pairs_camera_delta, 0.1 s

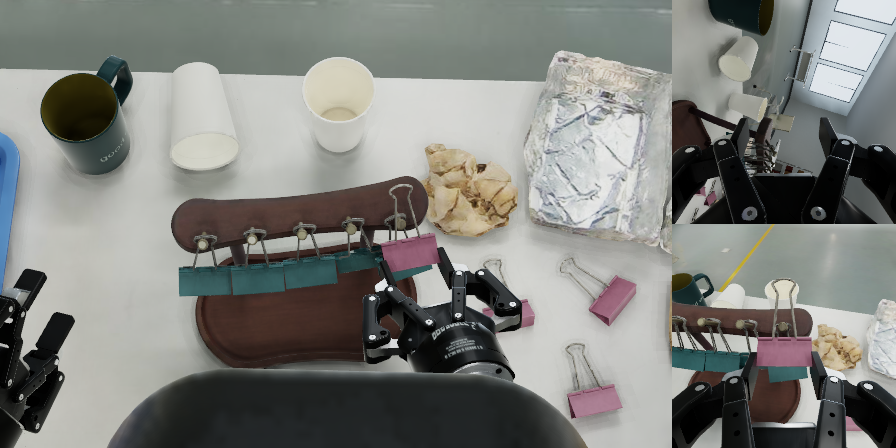R 70 40 994, -23 -59 77, 97 -21 13, 50. L -255 67 975, 33 -78 53, -15 -60 -79, 67. Camera 1149, 0 -35 -94

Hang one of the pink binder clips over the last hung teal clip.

R: position x=-1 y=-1 z=+3 rotation rx=+0.0 ry=+0.5 rz=-0.2 grip=-42 | L: grip=+1
